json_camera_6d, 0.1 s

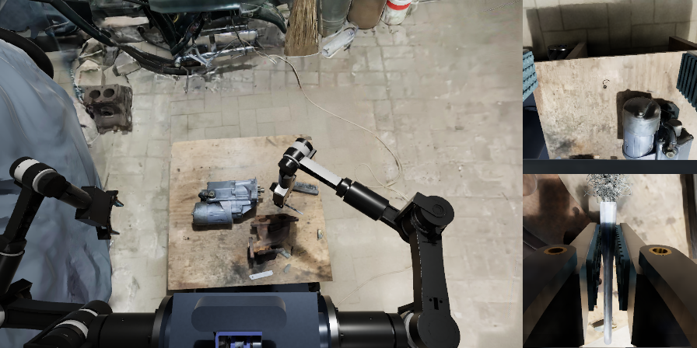R 83 111 1260, 2 38 92, 50 -80 32, 9. L -471 150 1052, 2 36 93, -1 -93 36, 84. Camera 1346, -2 -37 -93
{"right": {"position": [0.083, 0.111, 1.260], "rotation": [-0.867, -0.455, 0.202, 0.498, -0.805, 0.323], "gripper": 0.009}, "left": {"position": [-0.471, 0.150, 1.052], "rotation": [-1.000, 0.016, 0.014, -0.010, -0.932, 0.362], "gripper": 0.084}}

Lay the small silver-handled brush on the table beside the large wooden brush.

{"right": {"position": [0.090, 0.102, 1.266], "rotation": [-0.880, -0.434, 0.195, 0.475, -0.816, 0.328], "gripper": 0.000}, "left": {"position": [-0.471, 0.151, 1.052], "rotation": [-0.998, 0.057, -0.002, -0.054, -0.930, 0.363], "gripper": 0.084}}
